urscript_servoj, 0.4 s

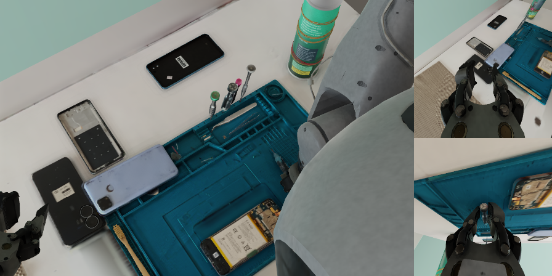R joints 10 -73 -54 -120 -74 -36 41, 223 -112 15, 12 -2 -99, 18 98 0, 17. L joints -1 -9 40 -96 32 -21 28, 399 302 159, 57 -70 -42, -77 -63 1, 34. Camera 29 236 858, 39 -28 -88, -58 -82 0
servoj([0.1694, -1.2737, -0.9340, -2.0906, -1.2942, -0.6253, 0.7069]) # right
rq_move(220) # right
servoj([-0.0130, -0.1631, 0.6916, -1.6763, 0.5670, -0.3681, 0.4960]) # left
rq_move(184) # left

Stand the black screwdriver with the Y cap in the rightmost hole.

servoj([0.1797, -1.2843, -0.9409, -2.0939, -1.2899, -0.6123, 0.7014]) # right
rq_move(255) # right
rq_move(183) # left
